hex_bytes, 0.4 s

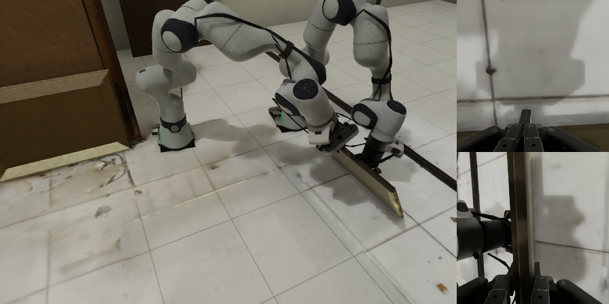R 406 674 785, 54 81 22, -75 58 -31, 23. L 574 886 843, -3 100 -1, 38 0 -93, 0. Camera 899, 0 66 75, 100 0 0

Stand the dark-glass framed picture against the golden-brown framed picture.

7F989846A3D8807805FFD88A7FA62D7FC7FA8008B5
